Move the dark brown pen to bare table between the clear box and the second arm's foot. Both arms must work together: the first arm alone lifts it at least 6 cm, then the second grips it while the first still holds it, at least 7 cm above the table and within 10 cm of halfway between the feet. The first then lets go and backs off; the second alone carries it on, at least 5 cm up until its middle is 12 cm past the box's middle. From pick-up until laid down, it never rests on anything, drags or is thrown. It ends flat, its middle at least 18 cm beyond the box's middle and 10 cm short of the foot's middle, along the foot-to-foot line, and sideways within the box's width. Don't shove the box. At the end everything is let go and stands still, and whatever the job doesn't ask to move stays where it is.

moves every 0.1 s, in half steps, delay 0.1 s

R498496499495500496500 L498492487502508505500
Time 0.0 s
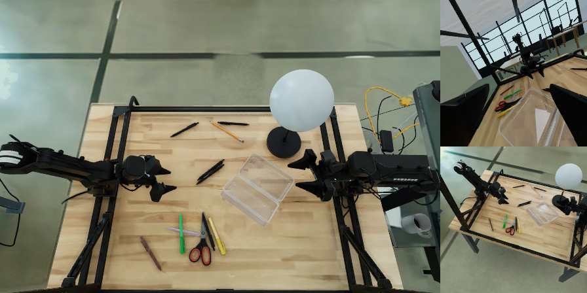C565 R556701318400494492490543590080 L453748328579561511460536584080

R494494498490500492500 L496486475506514508500
R482492498479502487460 L493476453511526517460
R474498495472504484460 L491470440516536520460
R467498493467504480468 L487470420521546526469
R460500493464504477488 L485474408522550529487
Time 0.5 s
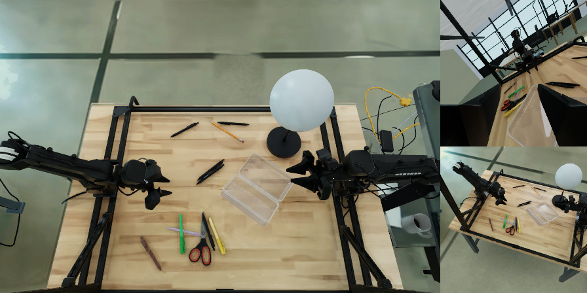C565 R552700317400502494496557582044 L451742318572570501476524594045

R458500492462504474500 L485482402523552531500
R458502492462504476500 L482490403522552533500
R460504493460504476500 L483494401523552531500
R461504491460504474500 L483498401523552531500
R459504490462502474500 L484504399523552531500
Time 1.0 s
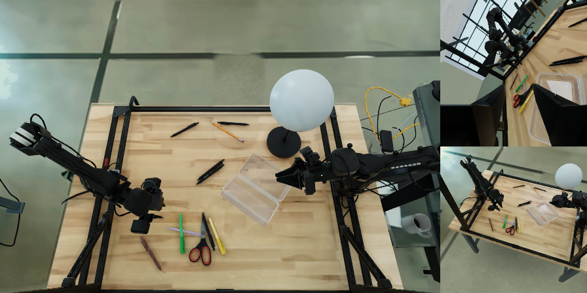C565 R542700315403522493514580558036 L447739294547587488517504598037

R459506490462502476500 L484508399523552531500
R461506491462504476500 L483516401523554531500
R461508491460504474500 L482520403521554531500
R465508492465504478500 L485526414519548530500
R469508492469502481500 L487530426519542525500
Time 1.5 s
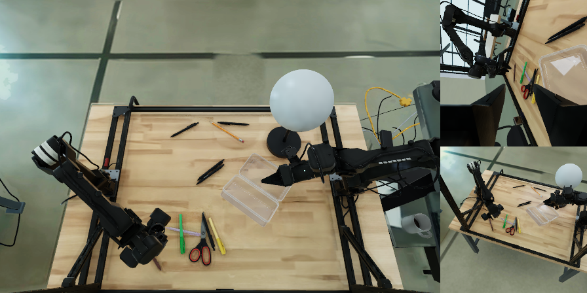C565 R532702312410540485535589529036 L443742269516598492559497581037

R477512492474500483500 L491528446514532520500
R484516499479502487500 L493526458511526517500
R492514497486502491500 L495518473509518511500
R497510501491502495500 L495512484506512506500
R500504500 L496506492501506503500
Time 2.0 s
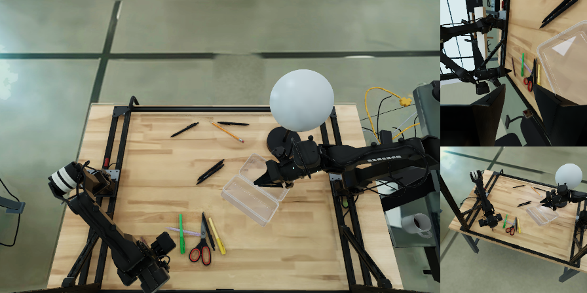C565 R528705311414547479545588512036 L441748258500600500577500564037

R499504502
hold
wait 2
L501506498
L503512497
L501524498
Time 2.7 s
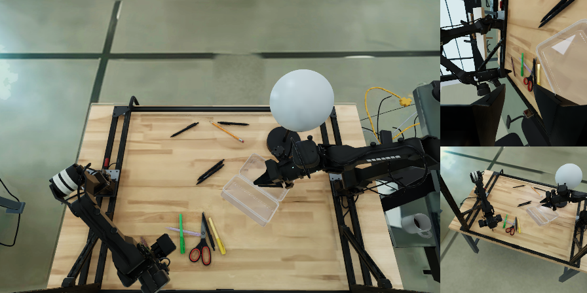C565 R527705311415547478546588511036 L441749257499600500578500563037

L501532498
L503530499
L500524500
L500516500
L500512500
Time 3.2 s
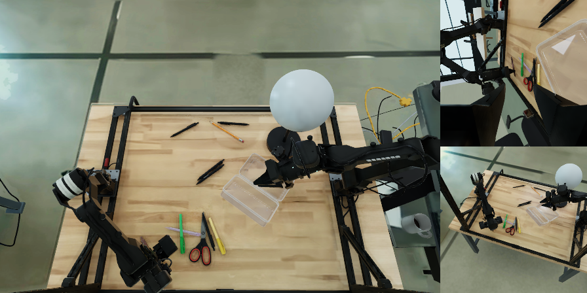C565 R527705311415547478546588511036 L441756257499600500578500563037

L502506501500498500464
L500502500500500500464
L500500500500500500477
L500500500500500500492
L500500500500500500492
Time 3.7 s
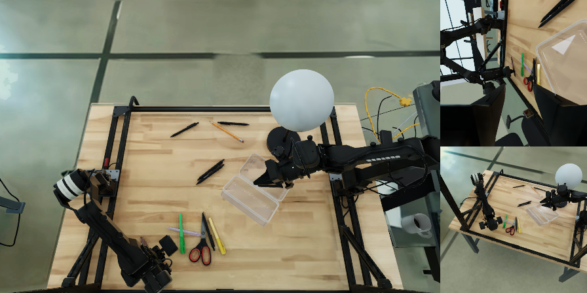C565 R527705311415547478546588511036 L441757257499600500578500563010

L500500500500500500492
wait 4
R497500501 L500484500
R495500502500502500500 L500466500
R490502503500504500500 L504436499502502494492
R485500506502506501500 L504418501503504491491
R480502508500508500500 L515400512508512477491
R480502508500508500500 L529392520512518466491
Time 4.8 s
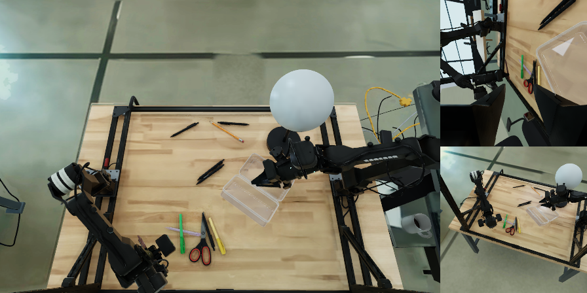C565 R525706312414548481547588510036 L442743257504600502579496561010

R478500507499508502500 L551400536516522461491
R478500507500508500500 L565412550516522461491
R478500507500508500500 L582436562516522461492
R480500508500508500500 L589452567514522460491
R480502510499508502500 L594468570514522460491
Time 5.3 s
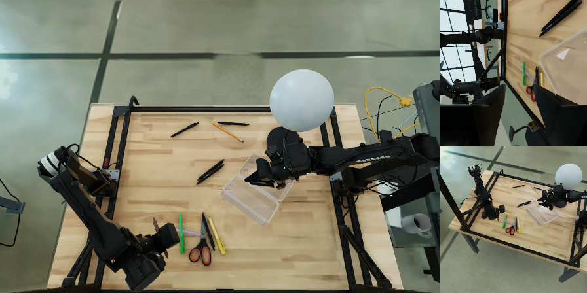C565 R520707314413548487547588506036 L457722268537592509583463542010

R478500509499508502500 L596476573516522461492
R478502507500508500500 L596482573516522461491
R478500507500508500500 L596480573516522461491
R478502507500508500500 L596480573516520461491
R478502507499508502500 L596480573516520461491
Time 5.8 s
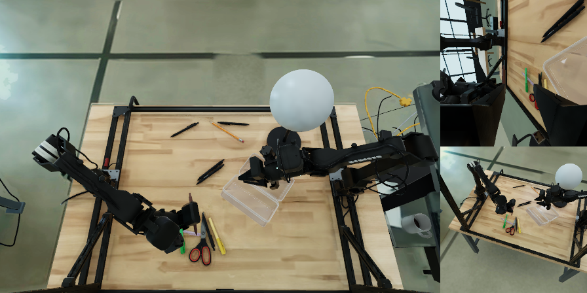C565 R515708316412548493548588503036 L482717285567574509571433520010

R480500508499508502500 L585482565512520464491
R483500507500508500500 L575482558511518468491
R487500506 L561486544509514474491
R490500505500504500500 L549490536509512480491
R493500502 L530494523506508487491
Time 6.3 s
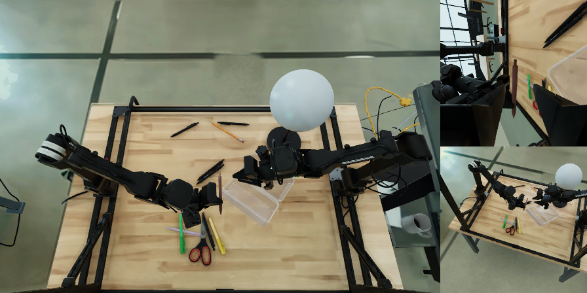C565 R511708317412548499548588500036 L501713300585552502552415504010

R493496502 L520494515503504492491
R497498501 L510498508
L503500503
hold
hold
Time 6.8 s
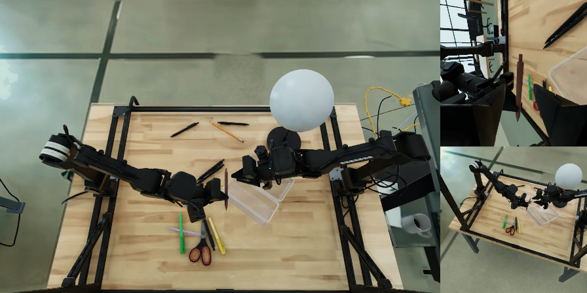C565 R510708317412548499548588500036 L505712303588548501548412501010

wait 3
R494504500
R487506502
R475514500497500501500
R468520500
R470518500
R475512500
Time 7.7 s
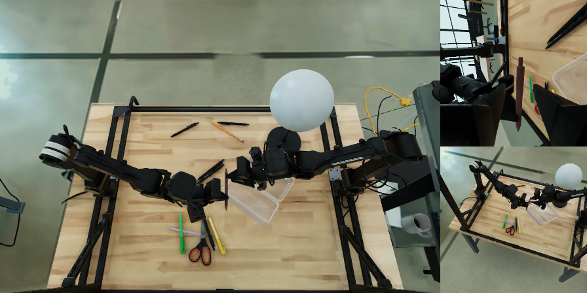C565 R505711318412547499547588499036 L505712302588548501548412501010

R485512501
R489506501
R496502501500500500463
R498502499500500500463
R500502500500500500476
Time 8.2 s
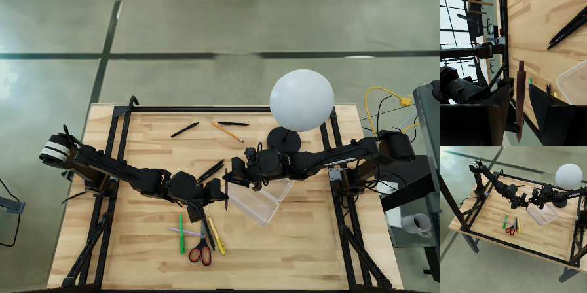C565 R502713318412547499547588499017 L505712302588548501548412501010

R500502500500500500489
R500502500500500500489
R500502500500500500489
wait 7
L500500500500500500525
L500500500500500500525
L500500500500500500520
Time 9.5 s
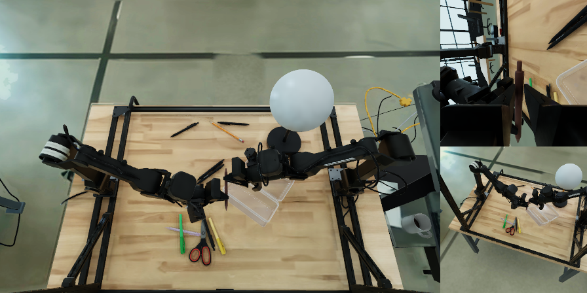C565 R502713318412547499547588499011 L505712302588548501548412501022

L500500500500500500505
hold
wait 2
L489496501
L477492500
L456486500
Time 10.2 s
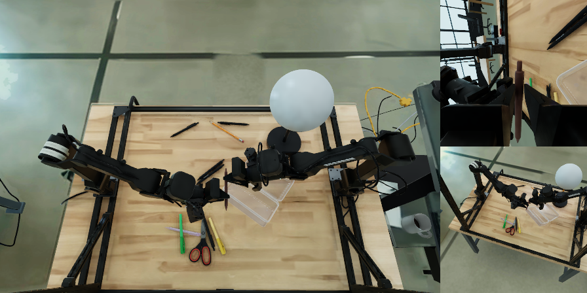C565 R502713318412547499547588499011 L503712302588548500548412501034

L442482501
R517504500499502496490 L436480501500500500540
R535508497498502493490 L435478499501500498540
R565516495496506482490 L445482500501500498534
R584520495493512472490 L455486502500500500515
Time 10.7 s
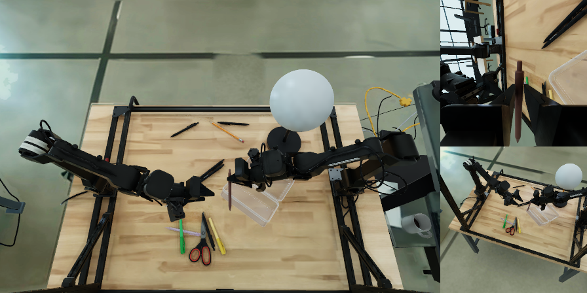C565 R507714317414550499550586498011 L489707302588547500547412500070

R608524493490518463490 L472490501500500500506
R623528493488520456490 L481496500
R630530492488520454490 L491496501
R627528493488520454490
R628528491488520454490
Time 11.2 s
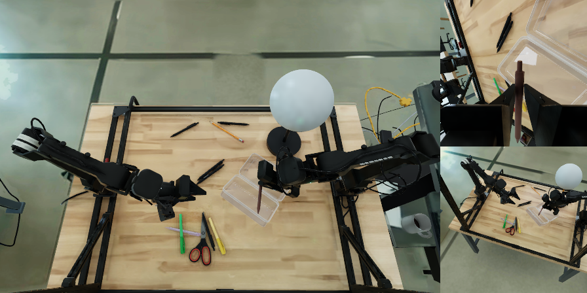C565 R536720315437577505575563481011 L484705302588547500547412500079

R628528491488520454490
R628534491488520454490
R625536492488520454490
R620552490486520453490
R615564491486520453490
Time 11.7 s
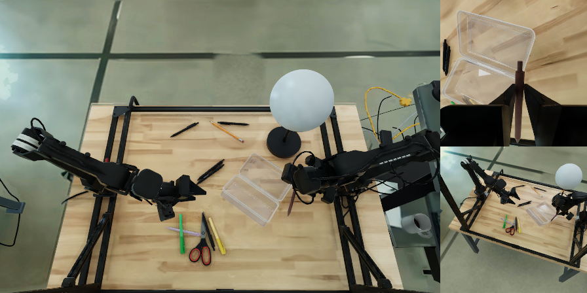C565 R567727313473596506588527462011 L484705302588547500547412500079

R591580493488518460490
R572592495492514468490
R539588497496508482490
R518576498498504495490
R504556499
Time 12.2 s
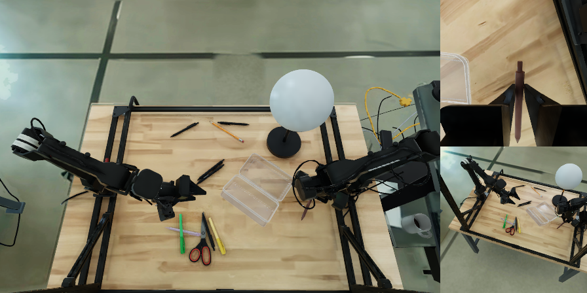C565 R585747312500600500587500450011 L484705302588547500547412500079

R502542501
R500526500
R500516500
R500506500
hold
